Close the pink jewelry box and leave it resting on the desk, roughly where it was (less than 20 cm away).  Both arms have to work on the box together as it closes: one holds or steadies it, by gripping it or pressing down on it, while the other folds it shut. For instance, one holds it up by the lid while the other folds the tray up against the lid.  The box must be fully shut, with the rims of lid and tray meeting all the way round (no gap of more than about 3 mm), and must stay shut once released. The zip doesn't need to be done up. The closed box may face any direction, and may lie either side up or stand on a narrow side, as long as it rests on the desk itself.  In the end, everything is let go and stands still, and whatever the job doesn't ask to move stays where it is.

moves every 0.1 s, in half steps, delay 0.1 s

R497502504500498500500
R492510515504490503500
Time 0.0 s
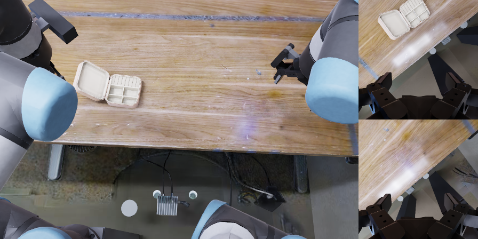C569 R559647320499600500572501431085 L434648326499600500574501432085

R483520533504480505500
R469536555509464509500
R452554575512450512500
R433570592516436515500
R415584605519422517500
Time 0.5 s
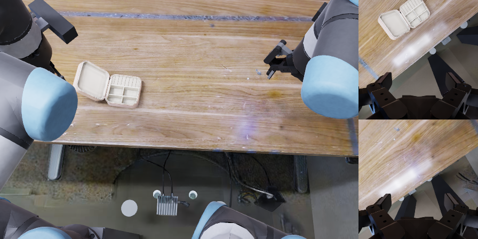C569 R556651327495600505582507443085 L434648326499600500574501432085

R395598613523410520500
R374608616527400520500
R355618613533392522500
R335624604537384522500
R319628590540380523500
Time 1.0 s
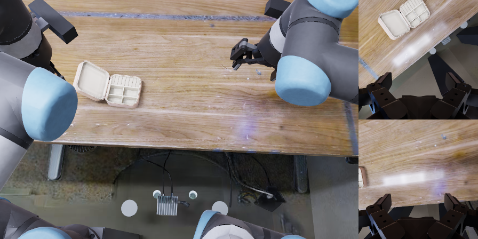C569 R538666345480597513597521491085 L434648326499600500574501432085

R306628572544378523500
R296628552547378524500
R292624529549378523500
R293620509551382522500
R299612488553386523500
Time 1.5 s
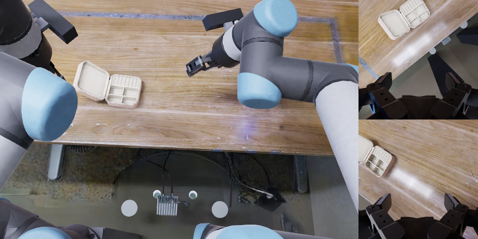C569 R509684356459590517579525556085 L434648326499600500574501432085

R308604471551394522500
R321594456551402522500
R338584445546412522500
R358572440543422519500
R380560440537434517500
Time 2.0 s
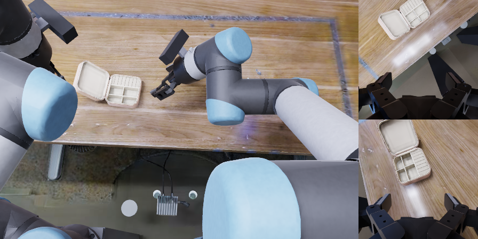C569 R482697352441580514537511592085 L434648326499600500574501432085

R405548446529448515500
R433536457520462510500
R458524469512476507500
R476516478506486504500
R489510486503492501500
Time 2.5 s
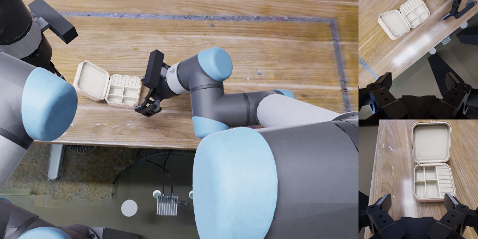C569 R470703346434574510515500599085 L434648326499600500574501432085

R495508489
R498506492
R498506492
R499506494
R499506494
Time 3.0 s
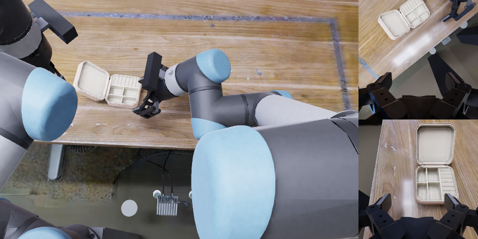C569 R470703345434574509513499599085 L434648326499600500574501432085

R499506494
R499506494
R499506494
R499506494
R500506496
R500504496
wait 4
L501502502
L500506509496504497500
L501514520493510495500
L501524535488518493500
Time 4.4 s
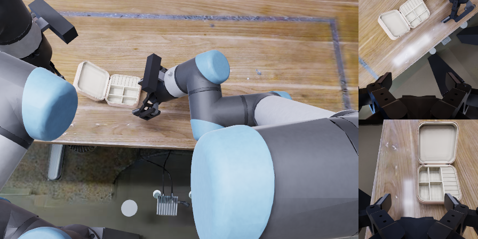C569 R470704344434574509513500599085 L434649326500600499573500432085

L500536551483524488500
L496548566481530483500
L490560580480536476500
L482574591479540470500
L471586601481542465500
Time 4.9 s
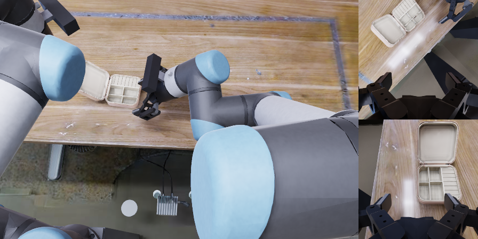C569 R470704344434574509513500599085 L434655335507599489562487422085

L461598608483542460500
L450608608487542455500
L440616609490540452500
L432622604496538451500
L424624597501534451500
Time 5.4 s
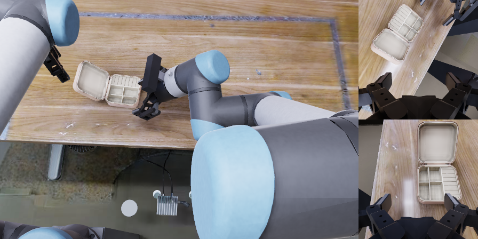C569 R470704344434574509513500599085 L427671350524594477539469413085

L422622587503530452500
L422616573508526456500
L429604561508522461500
L439586548508516467500
L454564533507512477500
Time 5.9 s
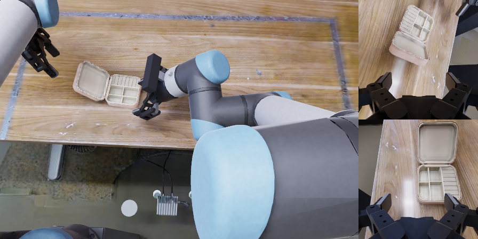C569 R470704344434574509513500599085 L416688362542587475518465408085

L470542521506508484500
L482524513505504491500
L491514509
L496506506
L497504504
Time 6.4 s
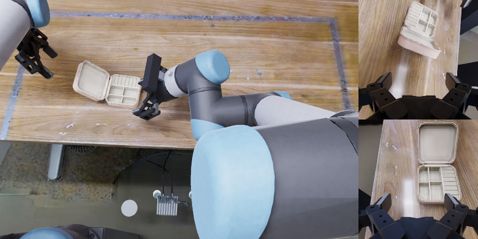C569 R470704344434574509513500599085 L413693364547585475513466407085

L499502503
hold
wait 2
R492506502500500504460 L505508502500500500460
R486510502501500511460 L513512500500500500460
R478516504502500514460 L518518500500500500460
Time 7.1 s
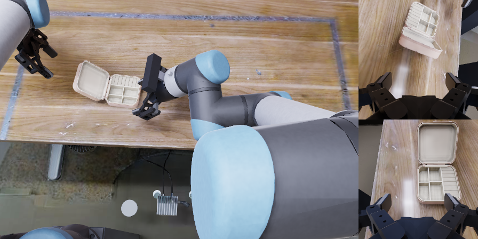C569 R469703345433574509513500599085 L413693364547585476513466407085

R475520503502500517490 L523522498
R475524503502500519460 L525524497498500501460
R474524501502500519462 L524526495498500501460
R480520501501500515475 L520520495498500501460
R484520499500500513475 L518520496498500501460
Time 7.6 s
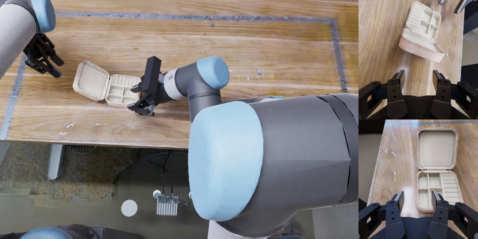C569 R465706345427567510513499599034 L416696364547585476513466407041

R487520500500500513486 L516520497500500500460
R488520499499500512500 L513518496500500500470
R488520499500500509500 L512518497500500500484
R491520500499500507500 L512518497499500498493
R491520500 L510518497
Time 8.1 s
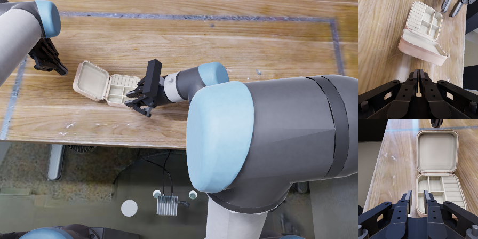C569 R463708346423563510513500599020 L418699364547585476513467407002

R493520499 L510516497
R493518499 L510516497
R493518499 L507514497
R495516498 L507514497
R496514500 L507512497
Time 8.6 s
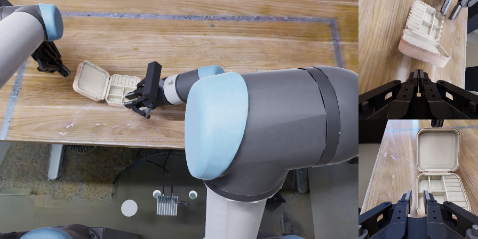C569 R463710346422562510513500599020 L419701364547585476513466407001

R496512500 L505512497
R496512500 L505512497
R496510500 L505510497
R496510500 L505510497
R496510500 L505508497
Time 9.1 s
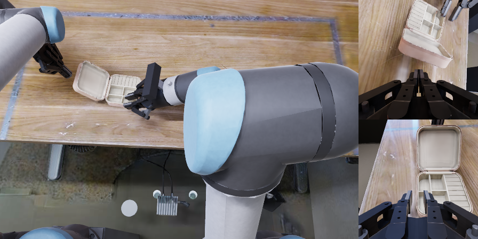C569 R462711345422562510513500599020 L419702364547585476513466407001

R496512502 L505510497
R496512502 L504510498
R498512501 L504510498
R498512501 L504510498
R497512499 L504510498
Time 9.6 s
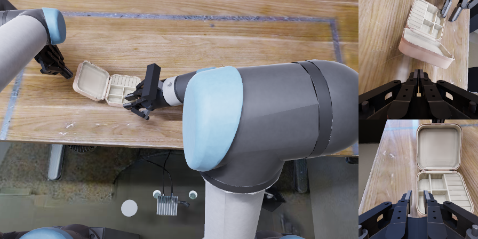C569 R462712346422562510513500599020 L419704364547585476513466407001

R497512499 L505510496
R497510499 L505508496
R497508499 L503506496
R498506501 L503504496
R498506501 L504502498
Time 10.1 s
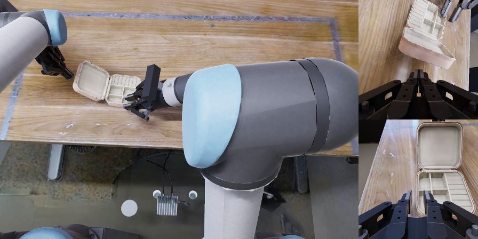C569 R462713346422562510513500599020 L420704364547585476513466407001

R498504501
R498504501
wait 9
R500500500500500500480 L510500497
R500500500500500500480 L522500496
R500500500500500500480 L522500496
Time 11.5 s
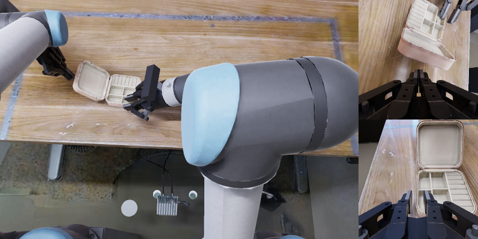C569 R462714346422562510513500599020 L421705363547584475512466407001

L525488497
R500500500500500500493 L524476499
L521472498
L524466499
L528464498
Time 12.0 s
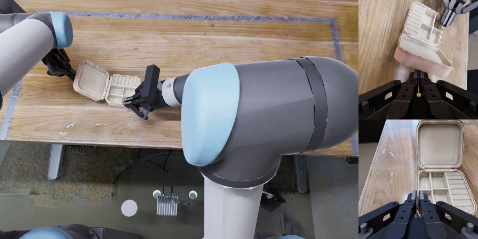C569 R462714346422562510513500599004 L424703363547584475512465407001

L526466499
L528466498
L530466497
L526470499
L530472497
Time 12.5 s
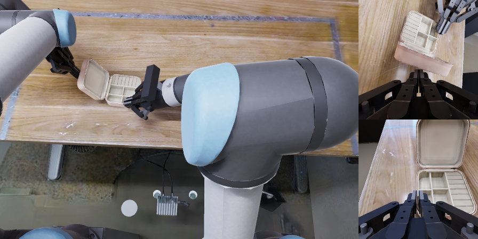C569 R462714346422562510513500599004 L428699362547584475513465407001

L533472495
L530476497
L533476495
L536476496
L531480496
